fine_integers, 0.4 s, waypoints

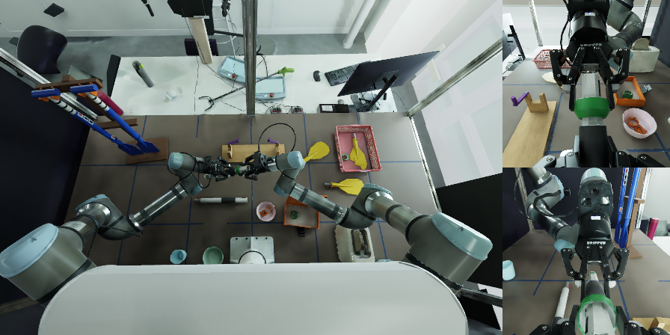R 469 51 285, 1 86 -50, 100 -2 -1, 50. L 470 101 257, -2 -82 -57, -100 2 0, 37. Camera 152 -4 1276, 32 0 -95, -2 -100 -1
46917,5115,28482,-16027,-15659,-9101,5017,46978,10117,25708,16218,-16456,8484,3678

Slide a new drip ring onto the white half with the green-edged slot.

46904,5267,28419,-16010,-15673,-9117,1617,46985,10131,25706,16220,-16455,8481,6
